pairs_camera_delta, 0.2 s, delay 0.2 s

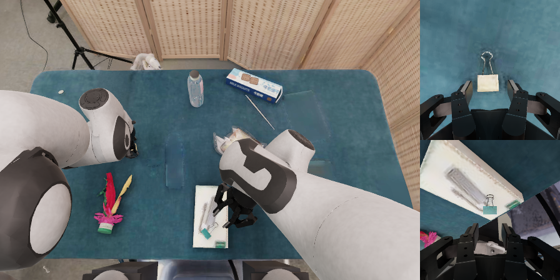R 36 220 725, -48 68 56, 65 70 -29, 34. L -272 21 909, 1 37 93, -25 -90 36, 50. Camera 873, 0 -37 -93

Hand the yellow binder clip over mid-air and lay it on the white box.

R: position x=+0 y=+0 z=+0 rotation rx=+0.0 ry=-0.1 rz=-0.1 grip=-1 | L: position x=+0 y=+3 z=-2 rotation rx=-0.2 ry=+0.0 rz=-0.1 grip=+1
